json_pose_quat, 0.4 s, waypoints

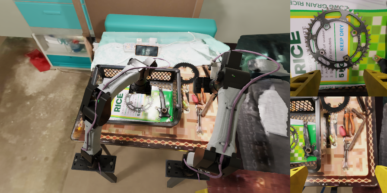R 278 -276 304, 49 -2 -87, 0 -100 2, 94. L 350 28 121, 14 2 -99, -2 -100 -3, 59. Camera -167 -31 922, 53 3 -85, 7 -100 1
{"right": {"position": [0.278, -0.276, 0.304], "rotation": [0.010, 0.968, 0.000, 0.250], "gripper": 0.094}, "left": {"position": [0.350, 0.028, 0.121], "rotation": [0.013, -0.997, 0.012, -0.072], "gripper": 0.059}}

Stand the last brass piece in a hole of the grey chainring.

{"left": {"position": [0.359, 0.030, 0.124], "rotation": [0.005, -0.995, 0.005, -0.096], "gripper": 0.060}}
